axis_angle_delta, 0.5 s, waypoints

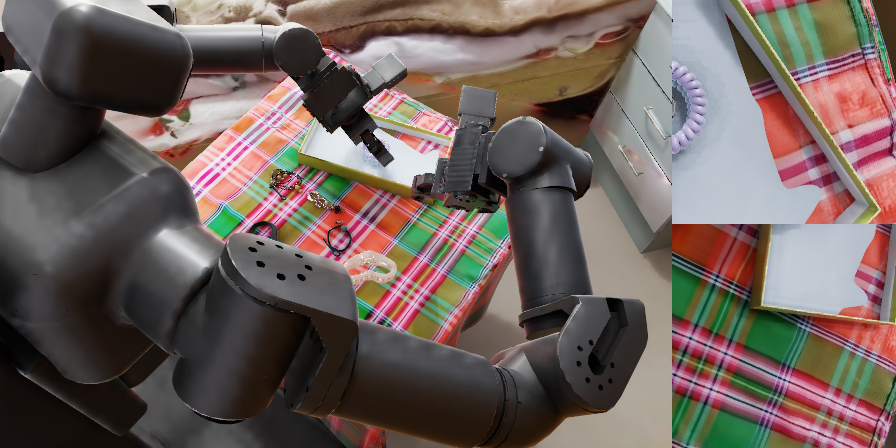R 464 -203 141, 34 16 -93, 43 -90 0, 63. L 555 14 25, 40 -14 -90, -34 -94 0, 53. Camera -86 -389 990, 40 32 -86, 62 -79 0

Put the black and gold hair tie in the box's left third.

right position: 0.0 0.0 0.0; gripper: 6.3
left position: -0.2 -0.1 -0.4; rotation: -0.25 0.38 -0.89 0.2; gripper: 6.8
